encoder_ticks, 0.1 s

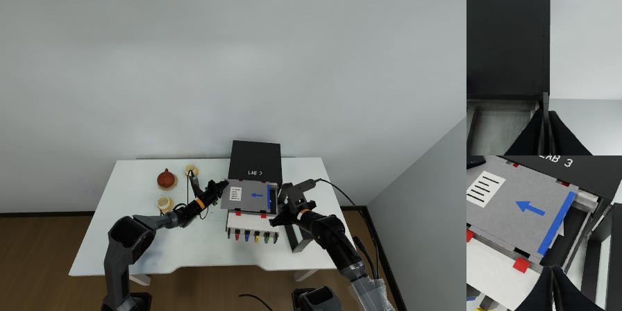R joints 25 53 -50 4 47 -12, 264 -218 277, 62 25 -75, 38 -92 0, 0. L joints -20 117 -55 20 -59 -106, 426 -20 182, 67 -74 -3, 5 0 100, 3. Camera -51 -34 945, 64 -2 -77, -3 -100 1
2336,2656,1478,2094,2579,1911,0,1821,3382,1418,2277,1378,847,3

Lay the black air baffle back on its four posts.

2336,2656,1478,2094,2579,1911,0,1821,3395,1421,2289,1378,848,0
